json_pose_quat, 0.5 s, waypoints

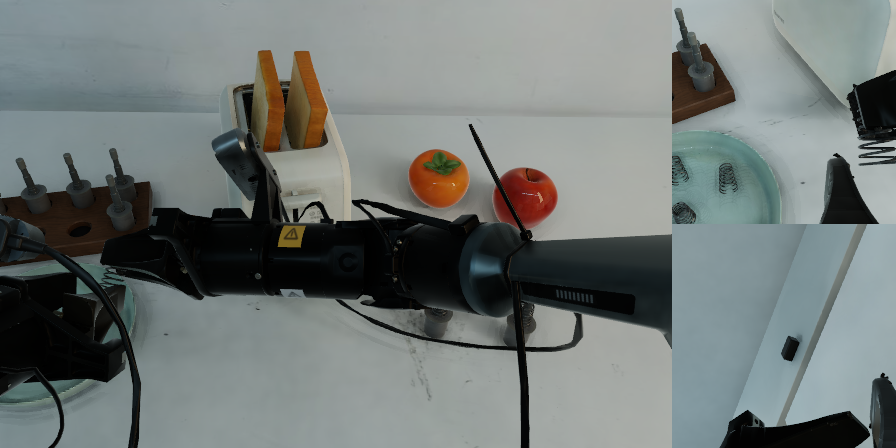R 338 189 175, 17 97 -16, 39 -22 -90, 15. L 297 207 175, 84 -25 -48, -29 -96 0, 35. Camera 19 29 507, 73 -2 -68, -1 -100 2
{"right": {"position": [0.338, 0.189, 0.175], "rotation": [0.617, -0.756, -0.099, -0.193], "gripper": 0.015}, "left": {"position": [0.297, 0.207, 0.175], "rotation": [0.074, 0.851, -0.126, 0.504], "gripper": 0.035}}

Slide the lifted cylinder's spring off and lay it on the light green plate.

{"right": {"rotation": [0.618, -0.756, -0.098, -0.192], "gripper": 0.010}, "left": {"position": [0.312, 0.200, 0.165], "rotation": [0.071, 0.857, -0.130, 0.494]}}
